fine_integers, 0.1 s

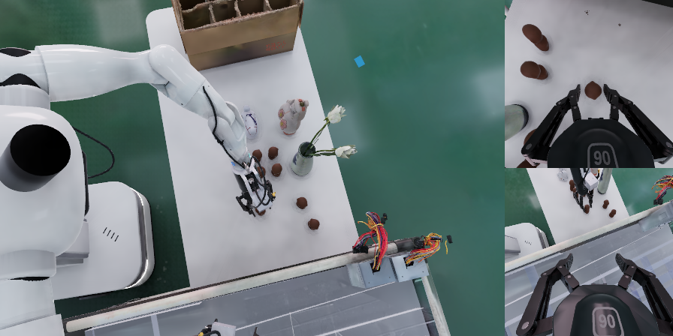R 342 -353 339, 27 44 -85, 94 -32 13, 95. L 460 -44 39, 17 -47 -87, -94 -34 0, 55. Camera 404 -215 1333, 4 24 -97, 99 -15 0
34196,-35258,33864,-22842,-16934,-7363,9491,45986,-4359,3865,22716,-15992,6136,5450

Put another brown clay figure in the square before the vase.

34192,-35254,33865,-22844,-16932,-7356,9449,45970,-4448,3950,22722,-15973,6138,1321
